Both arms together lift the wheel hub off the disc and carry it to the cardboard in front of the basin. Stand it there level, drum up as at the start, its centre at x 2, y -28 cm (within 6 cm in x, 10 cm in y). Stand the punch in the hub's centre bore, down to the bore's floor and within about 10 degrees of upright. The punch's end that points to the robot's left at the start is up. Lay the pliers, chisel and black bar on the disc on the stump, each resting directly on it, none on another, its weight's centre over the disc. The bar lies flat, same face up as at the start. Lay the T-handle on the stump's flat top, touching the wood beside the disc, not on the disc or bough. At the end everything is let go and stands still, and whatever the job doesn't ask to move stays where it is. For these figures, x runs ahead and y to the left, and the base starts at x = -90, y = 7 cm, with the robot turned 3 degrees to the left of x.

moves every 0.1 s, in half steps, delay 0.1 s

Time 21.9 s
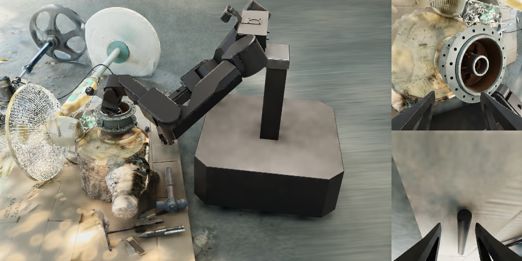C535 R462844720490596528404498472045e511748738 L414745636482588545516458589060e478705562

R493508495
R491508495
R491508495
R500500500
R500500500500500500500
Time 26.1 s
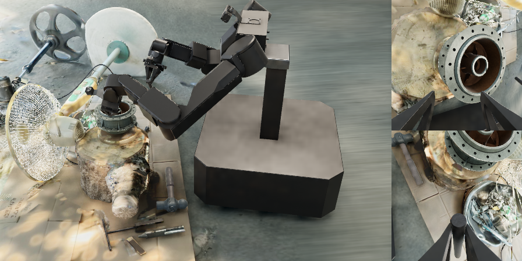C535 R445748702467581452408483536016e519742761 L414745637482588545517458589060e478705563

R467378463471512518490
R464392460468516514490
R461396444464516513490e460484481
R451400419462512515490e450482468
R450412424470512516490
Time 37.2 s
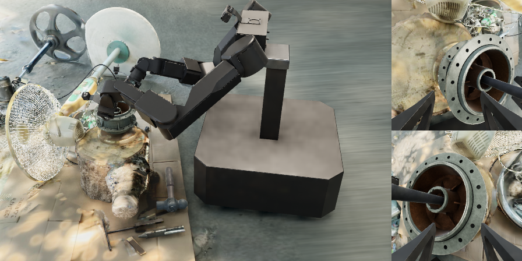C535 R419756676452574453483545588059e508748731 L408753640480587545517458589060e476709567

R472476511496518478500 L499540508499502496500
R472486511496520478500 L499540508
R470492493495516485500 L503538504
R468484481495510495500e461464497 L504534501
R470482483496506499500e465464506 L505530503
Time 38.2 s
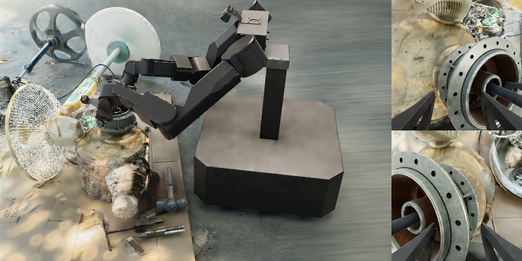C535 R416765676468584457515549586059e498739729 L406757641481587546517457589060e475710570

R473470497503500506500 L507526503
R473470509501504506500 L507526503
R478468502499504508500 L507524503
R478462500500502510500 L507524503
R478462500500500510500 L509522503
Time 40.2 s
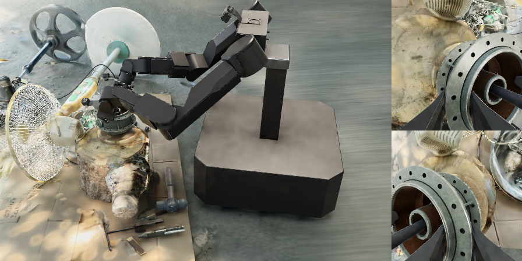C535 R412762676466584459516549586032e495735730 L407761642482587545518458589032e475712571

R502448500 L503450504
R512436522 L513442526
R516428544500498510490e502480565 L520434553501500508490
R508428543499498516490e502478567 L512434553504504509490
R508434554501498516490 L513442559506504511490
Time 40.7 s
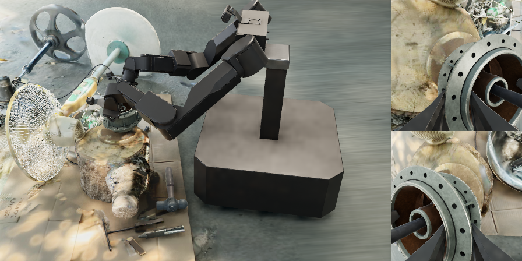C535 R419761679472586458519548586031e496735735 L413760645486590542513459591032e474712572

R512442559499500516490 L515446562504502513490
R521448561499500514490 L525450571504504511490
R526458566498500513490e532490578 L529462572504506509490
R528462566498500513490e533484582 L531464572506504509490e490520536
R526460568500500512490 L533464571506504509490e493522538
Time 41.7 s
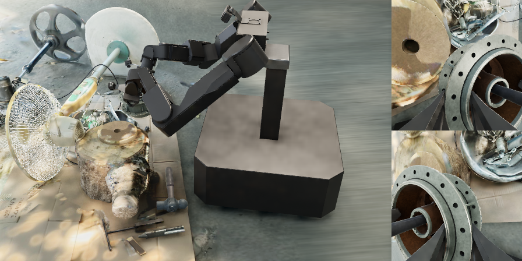C535 R436759707471585457517549586031e513735765 L431759673484590541513461591032e471720588

R526464568500502512490 L533464571506504509490
R528472568498502511490 L535470571505506507490
R529476570500502510490e555474559 L536474575507506507490
R527476570500502510490e553470560 L535474573507504507490
R527486570502502510490 L535484573507504507490
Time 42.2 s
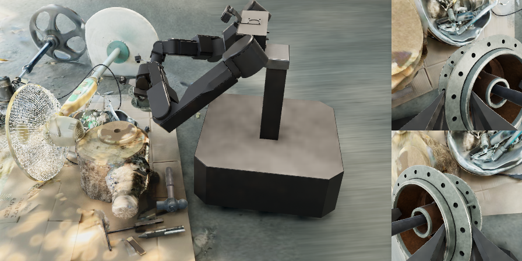C535 R446761721470585457516549586030e526732777 L440760687484590541513461591032e470725600

R524500565500502510490 L530496568508504509490
R525508561499504508490 L531506561507504505490e515534550
R520522555501504506490 L526520556507504503490
R513532549501504506490 L519528551507504503490
R505534542501504506490 L514530542507502503490
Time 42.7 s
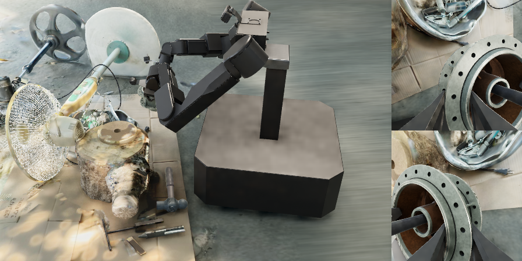C535 R454769733469585457515549586030e539732784 L448769699483589542515460591032e474733610

R502540534499504506490 L510534535505502503490
R497544529499504506490 L506538531505502503490
R494544525501504506490 L501538528507502503490
R492546522501504506490 L498542523507502503490
R489550516499502506490 L495544517507500503490
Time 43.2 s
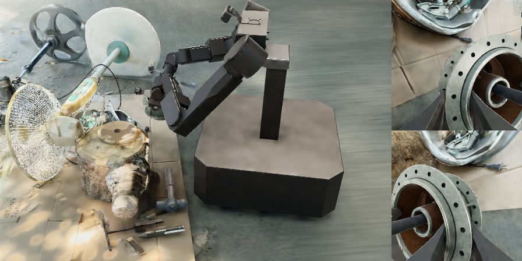C535 R458785737469585457516549586030e545735783 L452785703483589542516460590032e481742614

R486548515499502506490 L493542516
R487548517 L493544518e529528517
R485550517501504506490 L491544520e528526521
R487548517 L491544520
R486552513 L491544516
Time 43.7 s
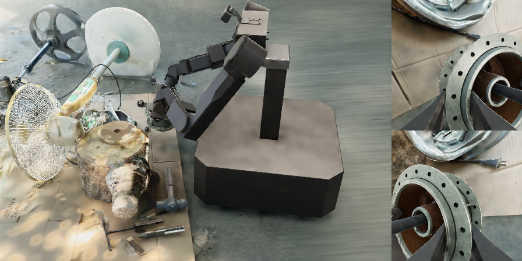C535 R459803738469585457515549586030e546739779 L454803704483589543517460590032e489749616

R482546511499504504490 L488538514
R480538512 L486530513
R480526512501504504490e491516481 L484518515
R478514514501504506490e493512485 L483508517
R476506514499504508490 L481498518505498503490
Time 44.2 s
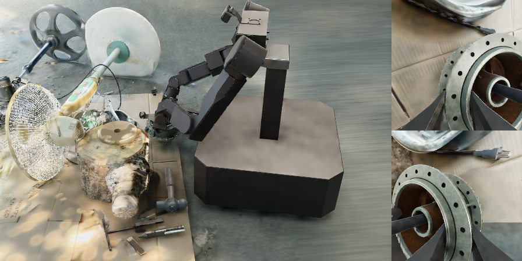C535 R460817738470585457515549586030e544744774 L455817703483589542517461590032e493752618

R477498516501504508490 L481490520507498503490
R477494516501504506490 L481486520507498503490
R476492512501504506490 L481486518507498503490
R476492514501504508490 L481486520507498503490
R474490515501504508490 L481482518506498501490
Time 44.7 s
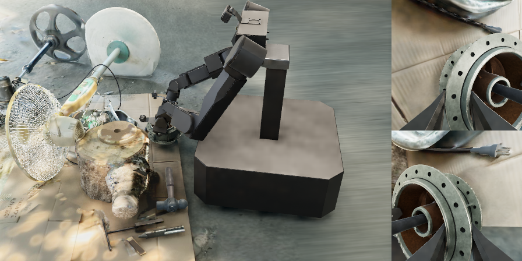C535 R460821738469585457515549586030e543746772 L454821704482589542517461590032e494753620

R478496512 L483486517506498501490
R479502510 L483492517506498501490
R481502506 L486494515
R486500502 L490492512
R490500500 L494492509
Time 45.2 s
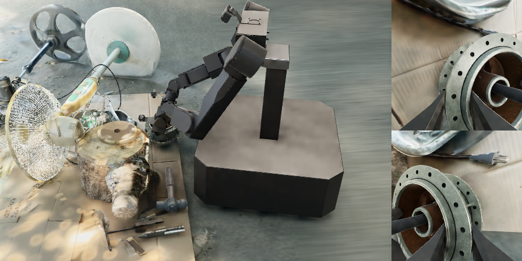C535 R458821739467584457514549586030e543745772 L453821705481588543517459590032e494753621

R490500500 L494492509
R489500498 L494492509
R490500500 L492490510
R489500498 L496492509
R491500497 L496492509
R493500497 L496492509
R493500497 L496492509
R493500497498502500526 L496492509502500500524
R493500497498502500525 L496492509502500500524
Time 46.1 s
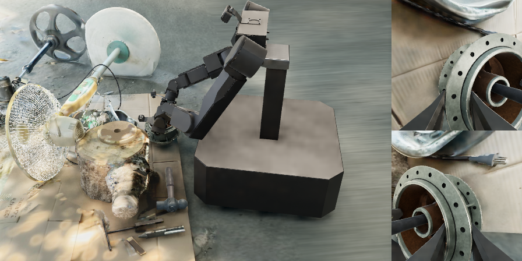C535 R458821739466584457514549586030e542745772 L453821705481588544516459590032e494753621

R494500499500502500523 L496492509502500502523
R500500500500498500506 L490494500500500502505
R507504503 L491496494
R507504505 L489496494
R505502505 L489496496
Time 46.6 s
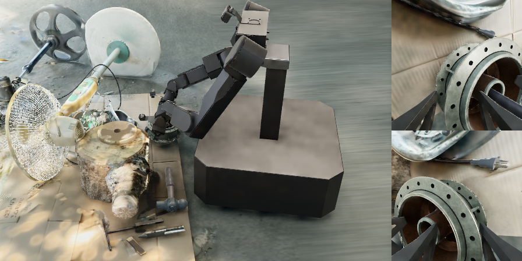C535 R456821739465583457515550585054e542745772 L453821707482588545517458589054e494752621

R518466523 L500456478
R534430541 L515420457
R526412554 L521414449503502506500
R521428547 L533442447501502506500
R514442534 L548460451500502502500
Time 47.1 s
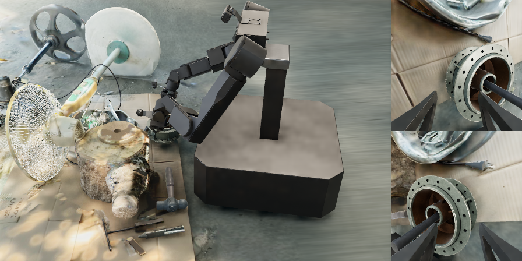C535 R459809747465584458515549586055e547740779 L452808698480588542514460591054e492752612

R511466516 L550484473
R508468531 L547492465498502500500
R507462537 L546492449494498499500
R499444549 L555488435496498499500
R497458541 L544498449e534512453
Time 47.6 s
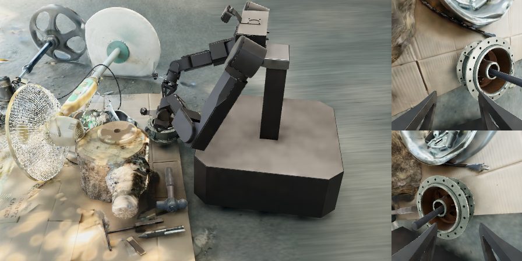C535 R461799752467584456514550585055e550736784 L457802687477589539511462592054e495752601

R489452539e506484513 L545496455498502498500e533510457
R492448534e506484513 L545492445496498499500
R488438547 L546484437496496501500
R493454538 L535494447
R491454540 L538498451498500498496
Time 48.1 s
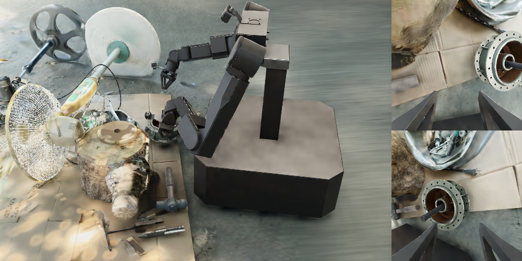C535 R459788760466584457515550585055e551731788 L463800672475591533508467594054e500752589

R495450538 L534496443496498499500
R490436548 L541494432496496499500
R491450542 L528500442496496499500
R496476523 L527500446496496499500
R503496504 L524500441496496499500
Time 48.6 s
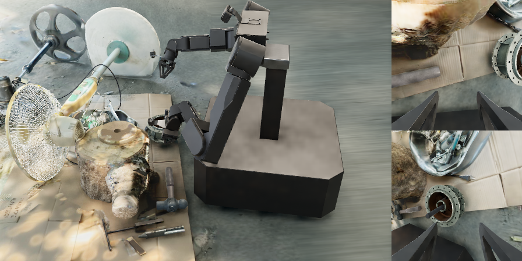C535 R457778768465584458515549586055e551726791 L467799658473592528504472596050e504749578

L528500428494496499500
L525506437494496499500
L520506444496496499500e537494459
L518506440496496499500
L523510427494494499500
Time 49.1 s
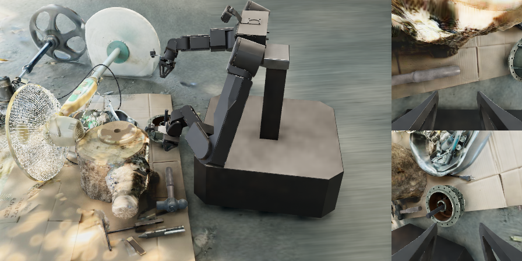C535 R457778769465584458515549586055e551726791 L468798644471593523500476597050e509746568

L520510440494496499500
L516510444495496497500
L514510443498496498500
L515514426494494499500
L520514433491496496500
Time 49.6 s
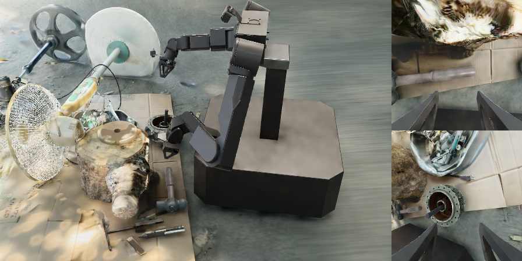C535 R457777769465584458515549586055e552725791 L467800630469593518496480598050e516743560

L516512442493496497500
L513512439496496499500e539484469
L518520420493492497500
L518518432491494496500
L513518435491494496500
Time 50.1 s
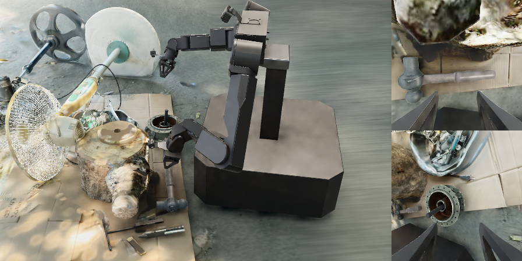C535 R457777769465584458515549586055e552725792 L468801615467594512492484598050e523738551

L510518431493494497500
L514524408489492498500
L517522428489492496500
L517520434491492496500
L512518433493494497500
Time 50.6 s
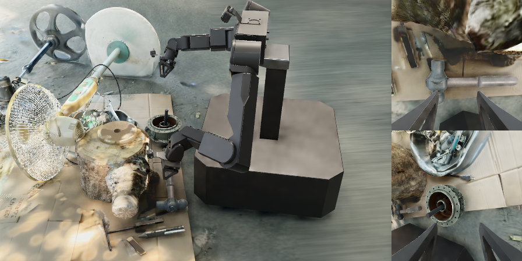C535 R457777769465584458515549586055e552725791 L466803601465594506487489599050e527732545

L516524410489492496500
L517520426489494494500
L514518432491494496500
L512520433493494497500
L516524406489490496500e531480480
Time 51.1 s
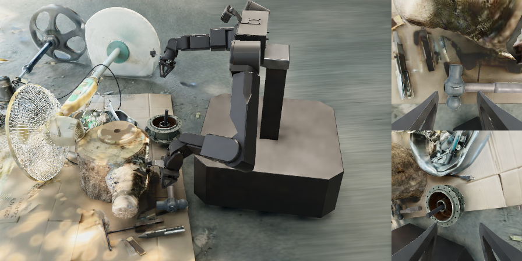C535 R457777769465584458515549586055e552725791 L465804588464593501484492598050e530727541

L517520428491492496500e524486488
L517524434491494496500
L514528430491496496500
L514532406489492496500
L517526428491492496500
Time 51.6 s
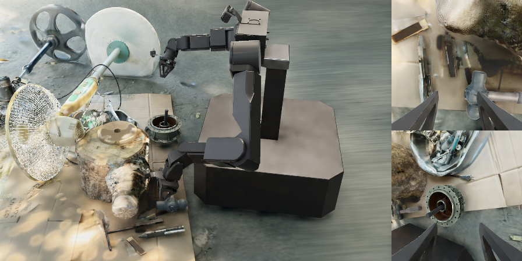C535 R457777769465584458515549586055e552725791 L464808573464593495479497598050e534724538

L516538440491494496500
L511554447495496497500
L511562437493494495500
L514548455495494493500
L505542481
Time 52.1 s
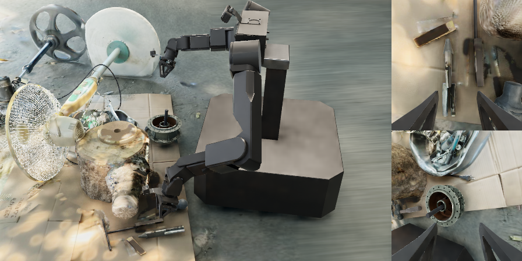C535 R457777769465584458515549586055e552725791 L465816558465593488475503597050e534724538

L497540492
L503544491e501530518
L508540490e503526516
L509534492
L502522489
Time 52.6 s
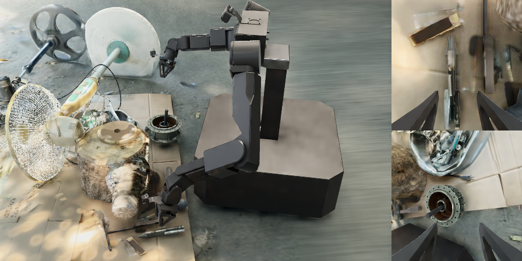C535 R457777769465584458515549586055e552725791 L464824556466593489475503597050e534728541

L499518492
L501520496
L504522499
L504522499
L506518501
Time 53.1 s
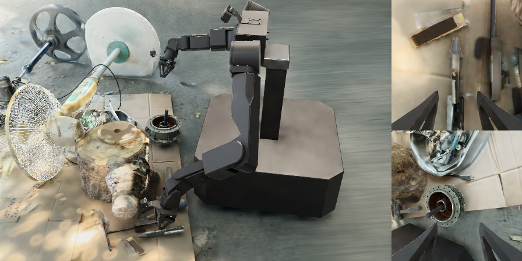C535 R457777769465584458515549586055e552725791 L463827553466593488474503597050e533730542

L507512503
L507510505
L507508505
L507508505
L507508505
L505506505
L503504504
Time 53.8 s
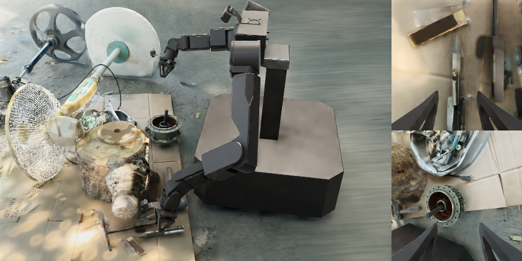C535 R457777769465584458515549586055e552725791 L463828553466593488474503597050e532731543

hold
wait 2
L498506498
L497512496
L497512496
L499512496
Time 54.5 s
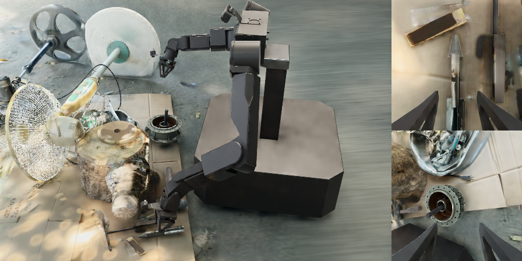C535 R457777769465584458515549586055e552725791 L463830554466593488475503597050e532732544

L497512496
L497512496
L497512496
L499514496
L499510496
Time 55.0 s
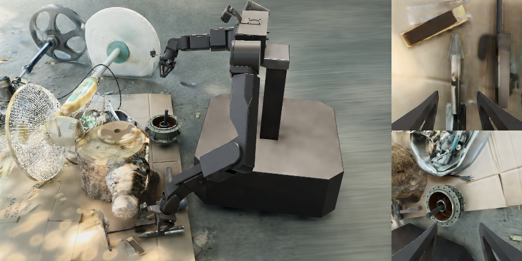C535 R457777769465584458515549586055e552725791 L462833553466593488475503597050e531733545

L500512498
L497514496
L497512496
L499512496
L500514498
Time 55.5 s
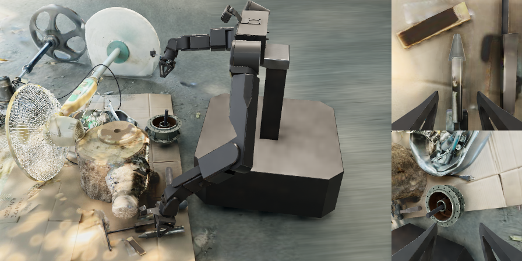C535 R457777769465584458515549586055e552725791 L462835552466593488475503597050e530735547

L500512498
L500512500
L500514498
L500512498
L502512500
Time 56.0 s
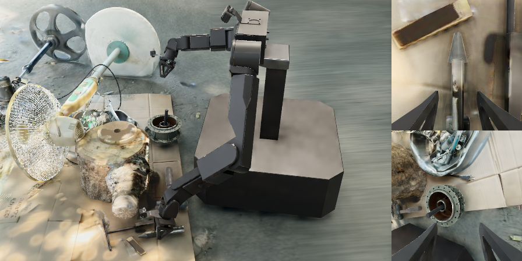C535 R457777769465584458515549586055e552725791 L461838552466593488475503597050e529736548

L502510500
L502512500
L500512500
L500500500
L500500500
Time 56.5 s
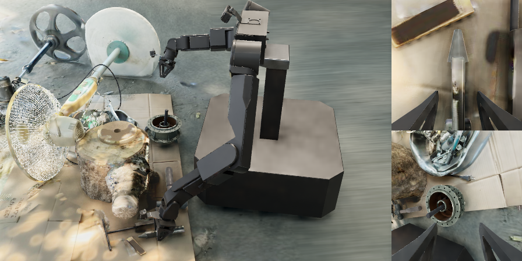C535 R457777768466584458515549586055e551725791 L462840552466593488475503597050e528737549

L500498502
L501498504
L501496504
L501498506
hold
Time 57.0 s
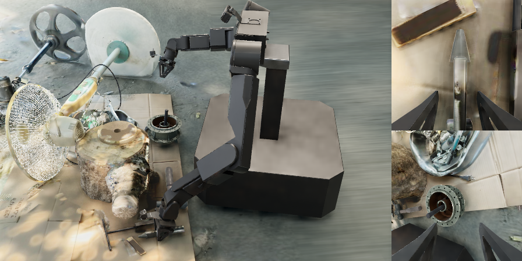C535 R457777768466584458515549586055e551725791 L462840551467593487474504597050e528737549

L501498504502502502460
L501496504502502502460
L502458502500500500464
L496416503500500500473
L491390508503506504473
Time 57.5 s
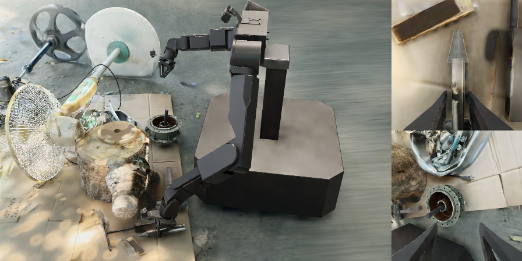C535 R457777769466584458515549586055e551725791 L463837554468594487473504596028e529736548

L480376491501504506473
L484420499501504506490
L492466510503504506490
L503496506
L505502505
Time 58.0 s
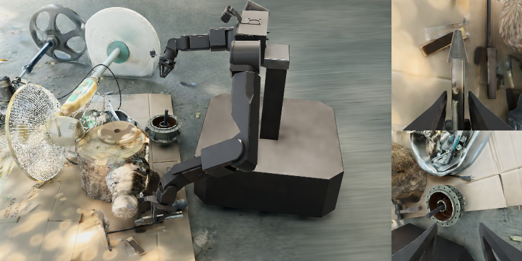C535 R457777769465584458515549586055e551725791 L460819552466593487475504597028e532725539

L503500504
hold
hold
hold
hold
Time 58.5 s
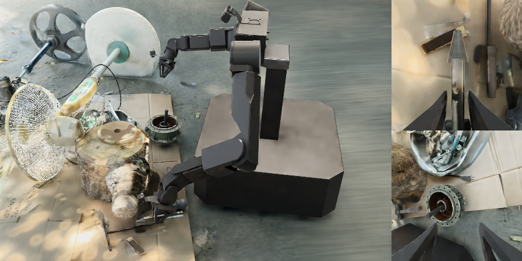C535 R457777769465584458515549586055e551725791 L461819552466593488475503597028e533725539

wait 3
L499456516500514498490
L498414535500526498490
L490380545498534502490
L484372537495534505490
L483384554498534502490
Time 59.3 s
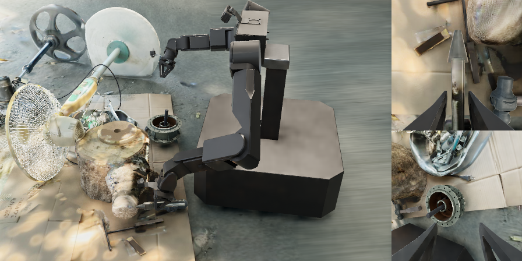C535 R457777769465584458515549586055e551725791 L461805560466594495490502599028e532716534

L485394566500536500490
L469404575498534502490
L452408584497534507490e470494503
L442430587501528508490e468522514
L453456577503520506490
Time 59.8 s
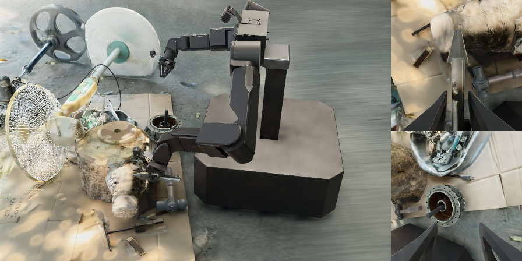C535 R457777769465584458515549586055e551725791 L457783575468595501517504598028e527706531

L456470575503518504490
L472480550500512502490
L464480547501510504490
L461486556498514502490
L448484572501516506490
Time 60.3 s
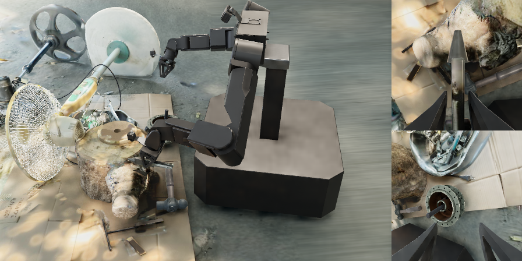C535 R457777769465584458515549586055e551725791 L450777589468595506530504595028e521712535

L461490545501508504490
L463496533498506500490
L457498542496508501490
L441490555499510504490
L457494546502508502490
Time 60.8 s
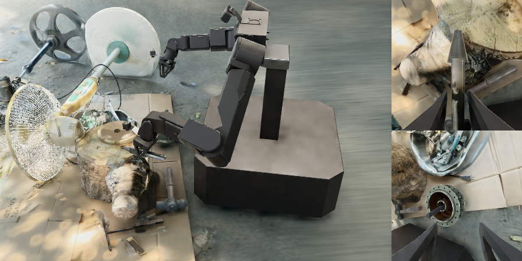C535 R457777769465584458515549586055e551725791 L443775603468594511541503591028e512719542

L462498537498506500490
L456500540494508501490
L441490555497510505490
L455490547501506504490
L460496540498506500490
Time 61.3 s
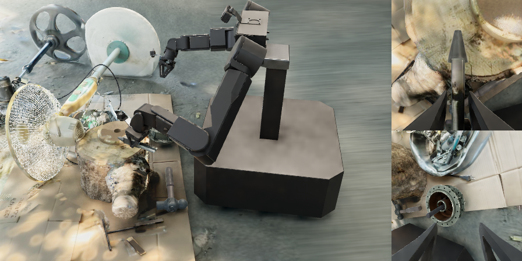C535 R457777769465584458515549586055e551725791 L435774617469594515549502587028e502725551

L457500542496508499490
L440490553496510503490
L453488545499506504490e449488535
L461494542496506503490e449482533
L459498544496510499490
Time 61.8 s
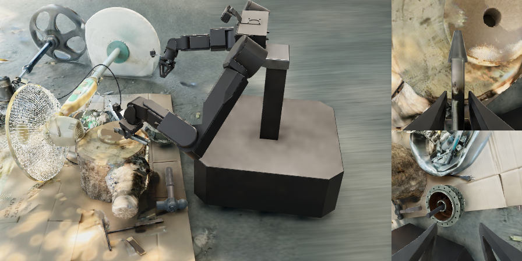C535 R457777769465584458515549586055e551725791 L429774630471594518557502582028e492727561

L444492553496510501490
L456488547500506502490
L459492546498506502490
L457496544496508501490
L442490553496510501490e443472557
